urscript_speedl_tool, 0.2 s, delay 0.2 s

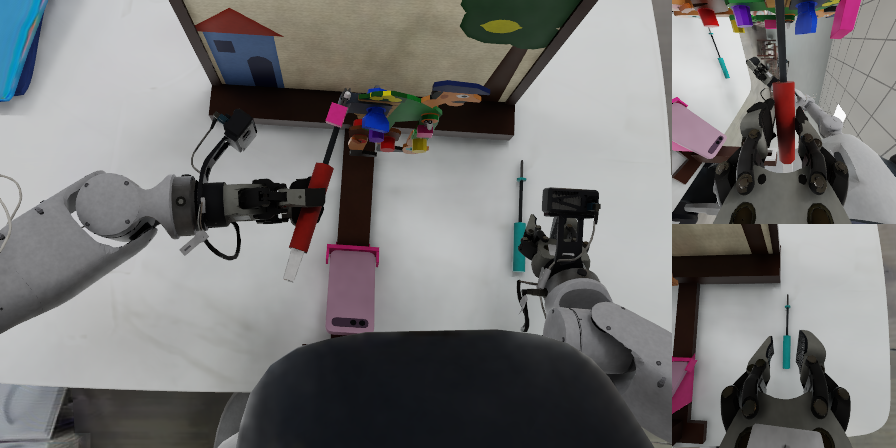R 321 934 163, 2 68 73, 100 2 -5, 32. L -25 764 163, 100 5 7, 6 -100 -3, 26. Camera 1072, 0 99 17, 100 0 0

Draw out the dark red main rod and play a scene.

speedl(in_tool([-0.008, 0.000, 0.002, 0.00, 0.00, 0.00]), a=5) # right
rq_move(184) # right
speedl(in_tool([-0.082, 0.002, 0.013, -0.02, -0.01, -0.02]), a=5) # left
rq_move(255) # left
